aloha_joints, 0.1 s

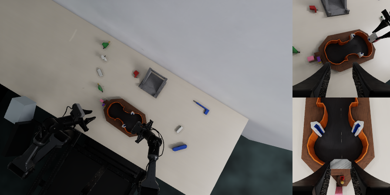R joints 19 100 -61 34 50 -86, 295 -90 103, 4 47 -88, 100 -10 -1, 33. L joints -6 55 -46 -31 55 26, 228 186 253, 51 -46 -73, -42 -87 25, 38. Camera 399 -84 1314, 7 5 -100, 50 -86 -1
[-0.097, 0.956, -0.806, -0.545, 0.960, 0.446, 0.38, 0.340, 1.746, -1.071, 0.592, 0.870, -1.504, 0.33]

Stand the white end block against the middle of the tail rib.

[-0.097, 0.956, -0.806, -0.545, 0.960, 0.446, 0.38, 0.350, 1.732, -1.039, 0.632, 0.858, -1.554, 0.00]
